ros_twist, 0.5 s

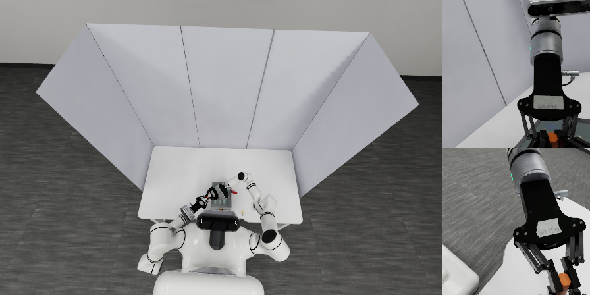R 304 83 156, -20 68 -71, 78 54 30, 22. L 287 89 178, 73 -65 -21, -68 -67 -30, 14. Camera -82 -11 1504, 50 2 -87, 6 -100 1

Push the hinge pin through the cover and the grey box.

right_twist: {linear: {x: 0.006, y: -0.022, z: 0.021}, angular: {x: 0.00, y: 0.00, z: 0.00}}
right_gripper: {position: 0.021}
left_twist: {linear: {x: 0.000, y: 0.000, z: 0.000}, angular: {x: 0.00, y: 0.00, z: 0.00}}
left_gripper: {position: 0.003}
